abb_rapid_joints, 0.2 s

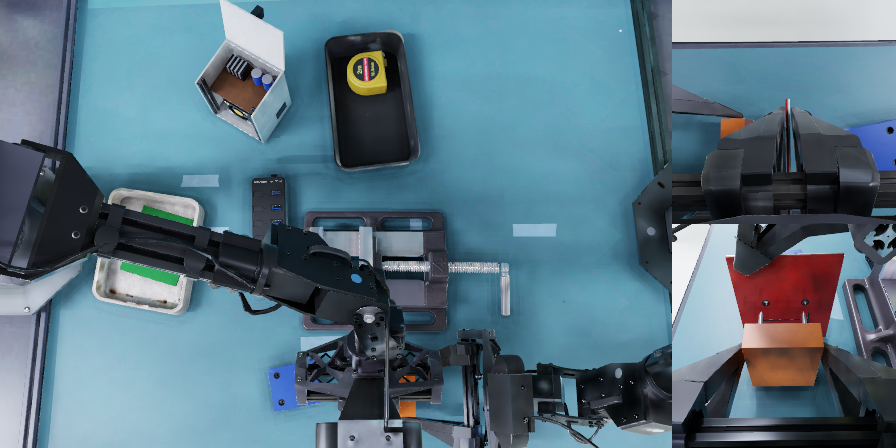R joints 44 24 43 54 -52 -20, -200 -70 53, 1 92 -39, 100 0 1, 54. L joints -12 31 -10 -39 64 94, -221 -10 102, -58 -1 -81, 0 100 -1, 3. Camera -152 4 806, 22 3 -98, 0 -100 -3
T_ROB_R: MoveAbsJ [43.7,24.3,43.4,54.3,-52.3,-20.2], vmax, fine, tool0;
T_ROB_R: g_MoveTo 53.8;
T_ROB_L: MoveAbsJ [-12.1,31.2,-10.2,-38.9,64.2,94.0], vmax, fine, tool0;
T_ROB_L: g_MoveTo 2.5;

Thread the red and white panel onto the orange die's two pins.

T_ROB_R: MoveAbsJ [42.3,24.6,42.6,53.3,-51.4,-20.3], vmax, fine, tool0;
T_ROB_R: g_MoveTo 40.4;
T_ROB_L: MoveAbsJ [-11.3,31.6,-8.9,-41.0,64.4,95.2], vmax, fine, tool0;
T_ROB_L: g_MoveTo 0.0;
